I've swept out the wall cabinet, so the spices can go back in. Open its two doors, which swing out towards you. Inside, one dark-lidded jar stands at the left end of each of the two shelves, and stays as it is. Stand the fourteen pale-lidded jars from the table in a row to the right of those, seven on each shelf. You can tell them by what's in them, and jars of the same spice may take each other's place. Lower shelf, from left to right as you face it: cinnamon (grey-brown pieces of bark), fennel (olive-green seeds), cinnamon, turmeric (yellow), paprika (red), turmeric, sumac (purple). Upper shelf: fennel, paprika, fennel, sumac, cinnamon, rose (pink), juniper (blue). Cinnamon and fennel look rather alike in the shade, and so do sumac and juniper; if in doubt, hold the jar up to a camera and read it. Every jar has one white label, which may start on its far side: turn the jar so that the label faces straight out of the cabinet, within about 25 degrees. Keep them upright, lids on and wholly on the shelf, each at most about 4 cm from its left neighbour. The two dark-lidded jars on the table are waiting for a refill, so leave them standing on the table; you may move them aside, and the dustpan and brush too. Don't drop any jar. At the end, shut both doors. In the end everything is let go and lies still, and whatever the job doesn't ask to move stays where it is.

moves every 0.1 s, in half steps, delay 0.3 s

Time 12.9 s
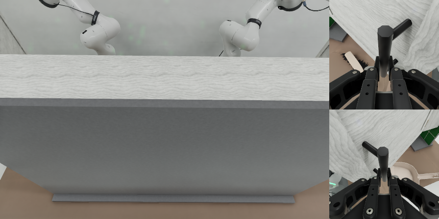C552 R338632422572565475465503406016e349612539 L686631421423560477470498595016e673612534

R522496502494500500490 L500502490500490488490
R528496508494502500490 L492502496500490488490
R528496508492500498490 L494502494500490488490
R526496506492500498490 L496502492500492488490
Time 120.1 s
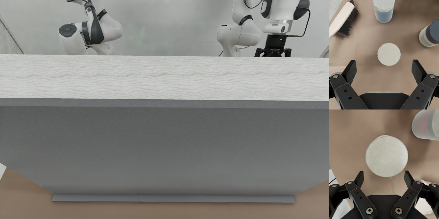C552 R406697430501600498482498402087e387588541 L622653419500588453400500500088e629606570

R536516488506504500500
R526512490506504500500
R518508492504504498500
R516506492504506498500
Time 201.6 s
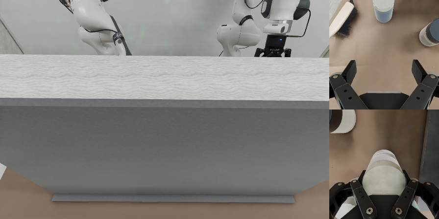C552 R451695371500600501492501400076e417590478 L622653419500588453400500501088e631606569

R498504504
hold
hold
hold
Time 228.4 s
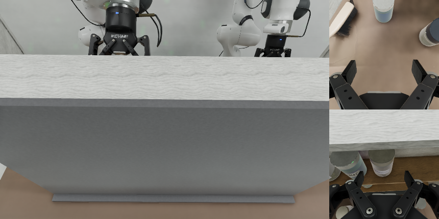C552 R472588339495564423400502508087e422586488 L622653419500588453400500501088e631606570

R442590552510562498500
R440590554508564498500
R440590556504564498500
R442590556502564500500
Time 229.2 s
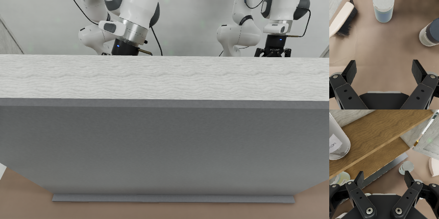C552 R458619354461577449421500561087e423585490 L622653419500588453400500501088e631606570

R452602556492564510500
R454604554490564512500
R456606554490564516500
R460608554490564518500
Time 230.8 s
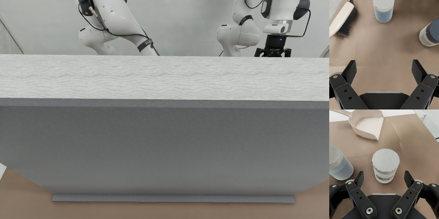C552 R435687392424562520523497597087e434596474 L622653419500588453400500501088e631606570

R508490490494508504500
R508492490496508504500
R508494492498506502500
R506498492
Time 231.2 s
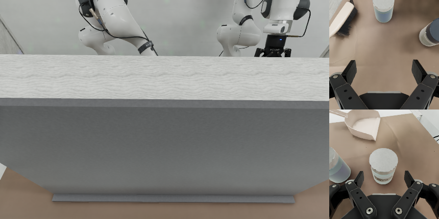C552 R435688393424561522527498596087e434597473 L622653419500588453400500501088e631606570

R504502494
R502504498
hold
hold
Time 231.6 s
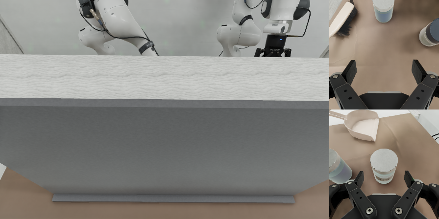C552 R436687392424561524529499596087e435598472 L622653419500588453400500501088e631606570

hold
R498496502
R498496502
R498496502
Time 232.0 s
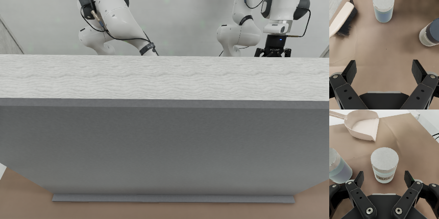C552 R436687392424560524530499596087e436599471 L622653419500588453400500501088e631606570

hold
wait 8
R498502502
R498502502
R484514508
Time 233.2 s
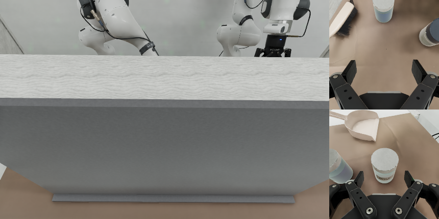C552 R436687392424560524530500595087e435598472 L622653419500588453400500501088e631606570

R468526512
R454538516
R446546516
R448544514
R452538514494496498500
R458532510494496500500
R462526506492496500500
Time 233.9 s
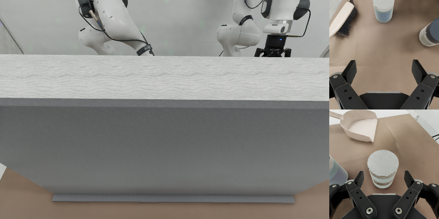C552 R431691395424559526530497595087e434597472 L622653419500588453400500501088e631606570

R464524500492496502500
R464522496492496502500
R472516492492496502500
R480510490492494504500
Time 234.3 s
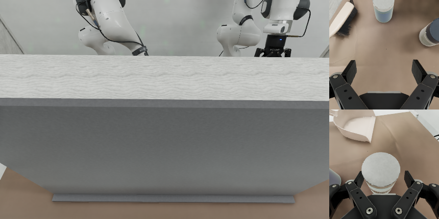C552 R425696398425560527531496595087e432596473 L622653419500588453400500501088e631606570

R488504486492494504500
R490500484490494504500
R492500484490494504500
R492500484492494504500
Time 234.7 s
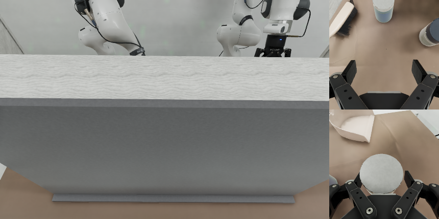C552 R422699399425560528532495595087e431595474 L622653419500588453400500501088e631606570

R492498488494494504500
R494498492496496502500
R498500496
hold
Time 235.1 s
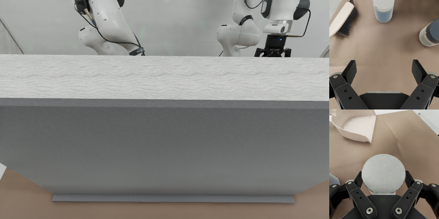C552 R422699398424560525530498595087e431595474 L622653419500588453400500501088e631606570

hold
hold
hold
hold
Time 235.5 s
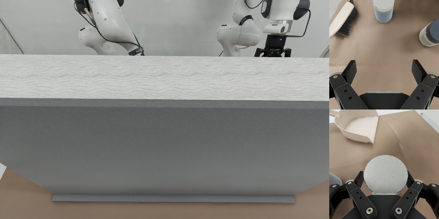C552 R421699397424560523529500596087e430595474 L622653419500588453400500501088e631606570

hold
hold
hold
hold
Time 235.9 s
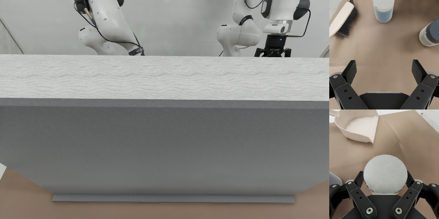C552 R421699397424560523529500596087e430595474 L622653419500588453400500501088e631606570

hold
R500500500500500500460
R500500500500500500460
R500500500500500500460
R500500500500500500460
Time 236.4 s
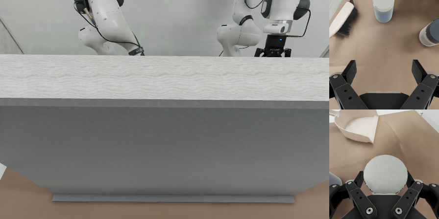C552 R421699397424560523529500596087e430595474 L622653419500588453400500501088e631606570

R500500500500500500460
R500500500500500500460
hold
hold
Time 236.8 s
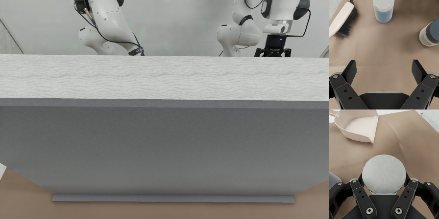C552 R421699397424560523529500596077e430595474 L622653419500588453400500501088e631606570

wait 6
R500472498
R500446498
R504416488500492500490
R506390480500486502490
R510370464502472502490
R516364452504462502490
R520356438504452502490
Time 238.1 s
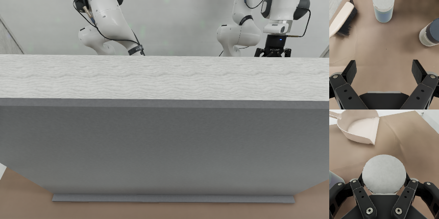C552 R421695396424561521528501596077e429593476 L622653419500588453400500501088e631606570

R524350432506446502490
R525346426506442502490
R527346420504438502490
R525348418504438502490
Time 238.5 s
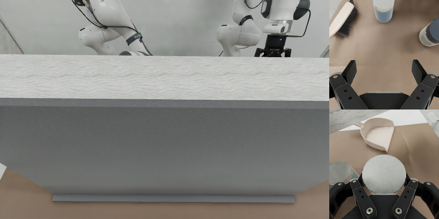C552 R423677388421561506509502600077e426589483 L622653419500588453400500501088e631606570

R525348418504438502490
R525352422504438502490
R525356424502438502490
R523362428502440502490
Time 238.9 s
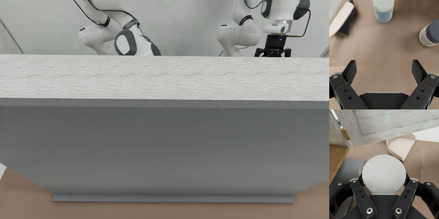C552 R427655376423560481477501597077e422585491 L622653419500588453400500501088e631606570

R522366430502440502490
R520372434502440504490
R520376438502440504490
R522384442500440504490
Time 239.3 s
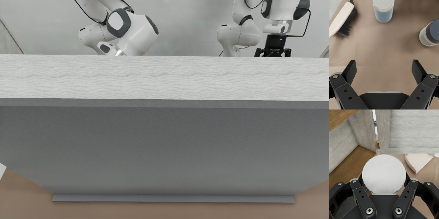C552 R432636365433561458448501585077e418583498 L622653419500588453400500501088e631606570

R524390448500440504490
R526398456502440502490
R530406464504440498490
R532414470504440498490
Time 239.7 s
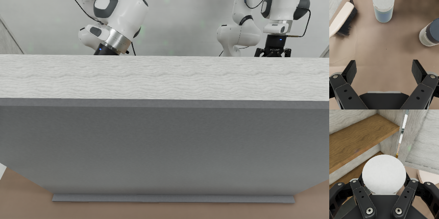C552 R437617355451559436421500561077e413581504 L622653419500588453400500501088e631606570

R532418474502440498490
R534426482502440498490
R536434486502442498490
R532448494502450496490
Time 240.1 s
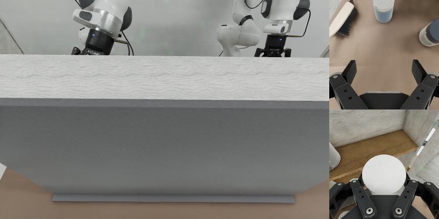C552 R441606351469559426407499538077e410581507 L622653419500588453400500501088e631606570

R530458498502458496490
R522470500500472496490
R514478500500482496490
R508484502500490496490
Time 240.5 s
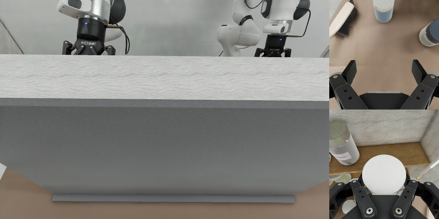C552 R446599349491560421401499511077e408580509 L622653419500588453400500501088e631606570

R506488502502492496490
R504488502502494494490
R504488502502494494490
R502488500
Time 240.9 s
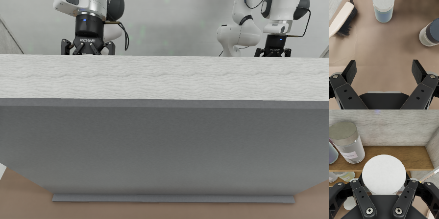C552 R447597349496560420400498503077e407580509 L622653419500588453400500501088e631606570

R502488500
R502492498
R502496498
R502498496
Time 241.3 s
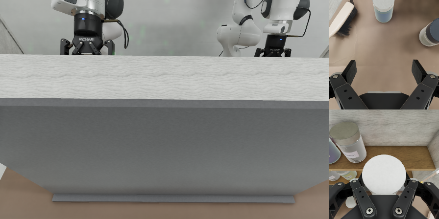C552 R447596349499561420400500501077e407580509 L622653419500588453400500501088e631606570

R502498496
R502498496
R500498496
R500500496
R500502496
R500502496
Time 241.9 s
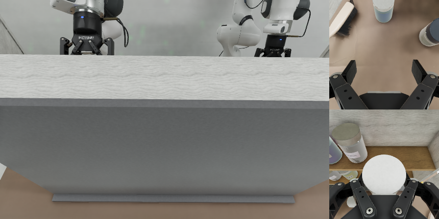C552 R448595350500561420400501500077e406580509 L622653419500588453400500501088e631606570

R500502496
R500502472
R500504450
R499504426
R499504410
R501502400
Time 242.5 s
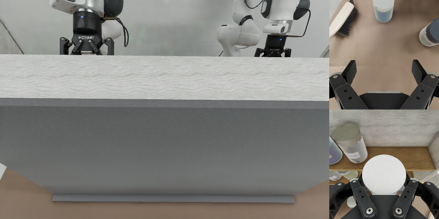C552 R448595349501561421400501500077e407581508 L622653419500588453400500501088e631606570

R501500396
R501498396
R499496396
R497496400
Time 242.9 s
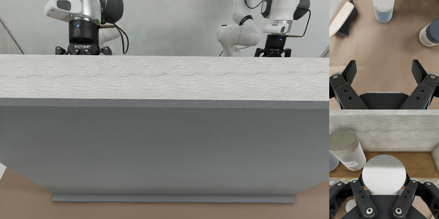C552 R448597339501562421400501500077e411582500 L622653419500588453400500501088e631606570

R495496404
R494500430
R492504456
R492508478
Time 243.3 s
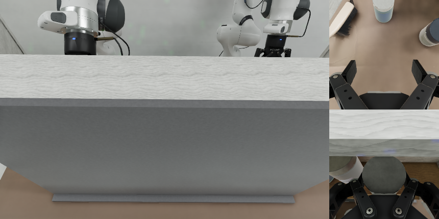C552 R449597325501561421400501499077e417586488 L622653419500588453400500501088e631606570

R492506492
R492502496
R490502496
R490502496
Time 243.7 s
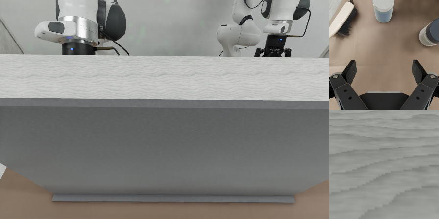C552 R449598319500561420400500500077e420588482 L622653419500588453400500501088e631606570

R490502496
R490502496
R490502496
R492502498
R496502498
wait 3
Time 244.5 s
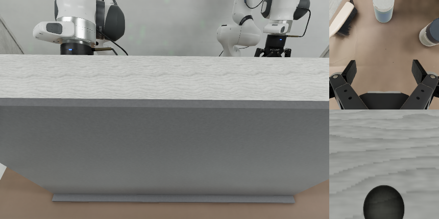C552 R447598319500561420400500500077e420588482 L622653419500588453400500501088e631606570

hold
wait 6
R500498500498500500514
R500498500498500500511
R500500500498500500511
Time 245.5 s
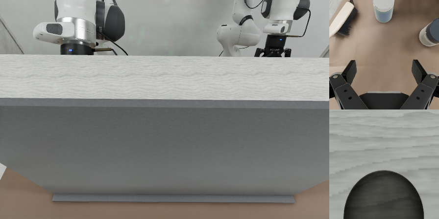C552 R448599319500561421400500500077e420588482 L622653419500588453400500501088e631606570

R498502500500502500508
R498506502
R498508504
R498508504
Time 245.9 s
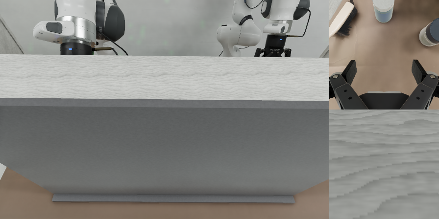C552 R448598319500560420400500500087e420588482 L622653419500588453400500501088e631606570

R498508504
R498508504
R498506502
R498506502
